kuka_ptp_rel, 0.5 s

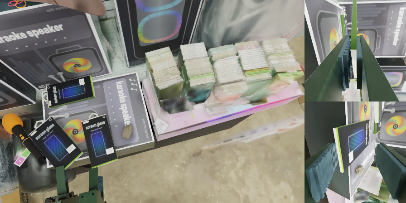R joints 150 -115 -136 -96 -21 112 -49, 573 43 57, 88 -1 -47, 47 -1 88, 45. L joints -93 -101 147 -121 69 64 -132, 617 142 55, 100 -1 0, -1 -1 100, 6. Torso joints 349. Base. Camera 526 -116 713, 33 -9 -94, -26 -97 0

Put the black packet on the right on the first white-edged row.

R: PTP_REL {A1 -4.39, A2 7.42, A3 -4.09, A4 -7.96, A5 1.13, A6 -6.90, A7 1.25}
R: GRIP(44.8)
L: GRIP(0.0)
